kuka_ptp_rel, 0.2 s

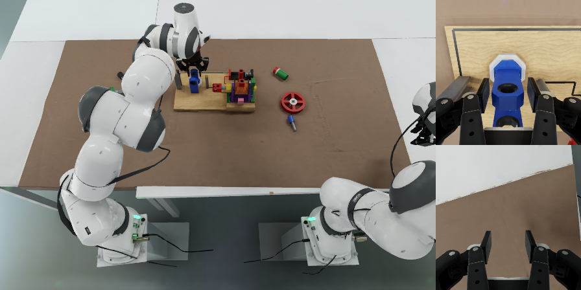R joints -24 -29 -23 -148 -13 121 70, 269 -708 141, 1 -1 -100, -96 29 -1, 47. L joints -65 33 41 -91 -24 117 -11, 622 128 83, 1 -1 -100, -3 -100 1, 49. Camera -179 1 1049, 42 2 -91, 0 -100 -2

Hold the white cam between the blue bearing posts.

L: PTP_REL {A1 -0.01, A2 -0.08, A3 -0.05, A4 -0.12, A5 0.11, A6 0.07, A7 -0.06}
L: GRIP(48.6)
